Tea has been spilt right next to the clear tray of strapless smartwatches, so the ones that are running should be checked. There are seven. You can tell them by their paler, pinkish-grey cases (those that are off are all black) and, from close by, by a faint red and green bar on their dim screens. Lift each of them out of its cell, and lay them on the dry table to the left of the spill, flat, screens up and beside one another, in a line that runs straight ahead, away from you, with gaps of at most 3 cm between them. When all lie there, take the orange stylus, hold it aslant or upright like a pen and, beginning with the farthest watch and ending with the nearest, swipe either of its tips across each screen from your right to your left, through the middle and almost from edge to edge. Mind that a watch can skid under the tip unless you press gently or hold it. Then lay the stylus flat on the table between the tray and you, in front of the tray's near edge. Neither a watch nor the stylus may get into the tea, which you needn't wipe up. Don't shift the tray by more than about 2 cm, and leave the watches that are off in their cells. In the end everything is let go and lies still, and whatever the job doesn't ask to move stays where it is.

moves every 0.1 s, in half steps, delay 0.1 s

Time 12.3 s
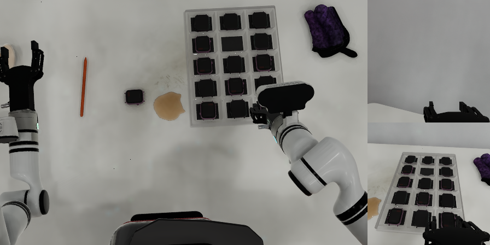C577 R551743319494585553599500511046e590674234 L416721346487501599597482513063e427677245

R508508501500508502500
R508508503500508500500
R506508506500508500500
R504506504
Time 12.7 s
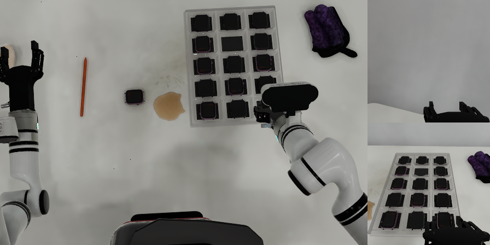C577 R553744319497585553600500506046e589674234 L416721346487501599597482513063e427677245

hold
hold
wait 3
R498512504
R499526510
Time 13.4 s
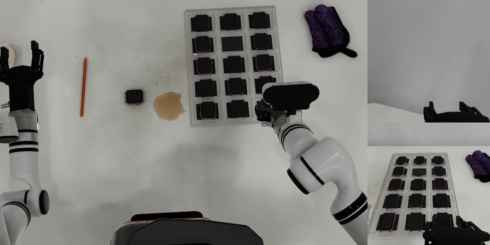C577 R554745320498584553600500504046e588675234 L416721346487501599597482513063e427677245

R499530508
R498526504
R498522500
R498520500
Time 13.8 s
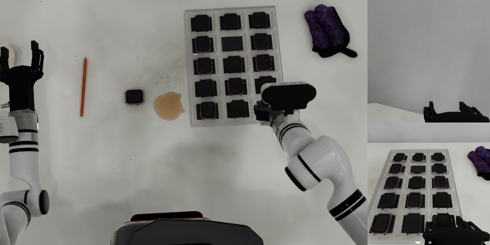C577 R554751322498584553600500504046e588675234 L416721346487501599597482513063e427677245

R498512498498500500480
R498506498498500500480e506496506
R498500500500500500488
R500500500500500500490
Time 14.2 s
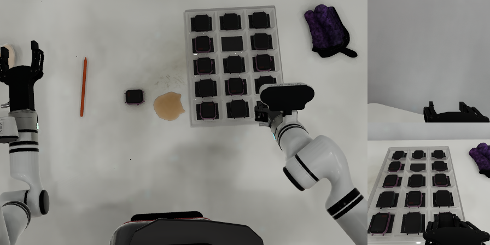C577 R554753322498585553600500504036e587675235 L416721346487501599597482513063e427677245

R500500498500500500490
R500500500500500500490
R500482500
R500464500
R482454499502490500490
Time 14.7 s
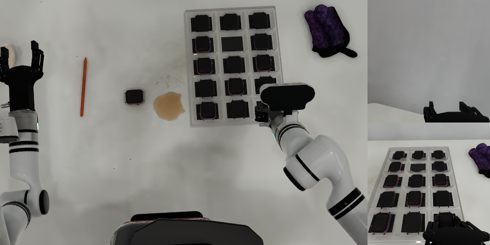C577 R554752321498585552600500504036e588675235 L416721346487501599597482513063e427677245

R466452494502480500490
R447472488500470500490
R439490486500464500490
R435498482500462500490
